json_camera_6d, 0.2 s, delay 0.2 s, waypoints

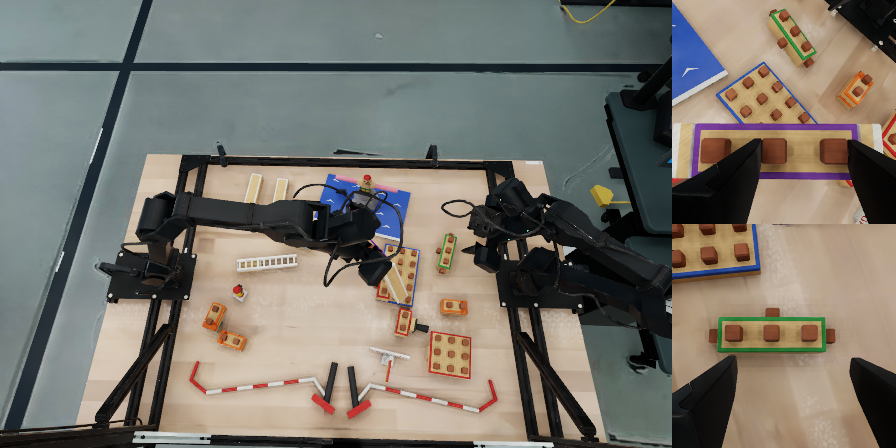R 335 35 1005, -47 21 86, 31 -87 38, 59. L 82 63 878, 63 22 74, 53 58 -62, 45. Camera 1034, 0 -42 -91
{"right": {"position": [0.335, 0.035, 1.005], "rotation": [-0.826, -0.447, -0.343, 0.312, -0.870, 0.382], "gripper": 0.059}, "left": {"position": [0.082, 0.063, 0.878], "rotation": [0.565, -0.787, -0.246, 0.531, 0.576, -0.622], "gripper": 0.045}}

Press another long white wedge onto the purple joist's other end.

{"right": {"position": [0.335, 0.041, 1.014], "rotation": [-0.823, -0.458, -0.334, 0.317, -0.861, 0.398], "gripper": 0.059}, "left": {"position": [0.075, 0.078, 0.869], "rotation": [0.649, -0.702, -0.292, 0.444, 0.662, -0.604], "gripper": 0.000}}
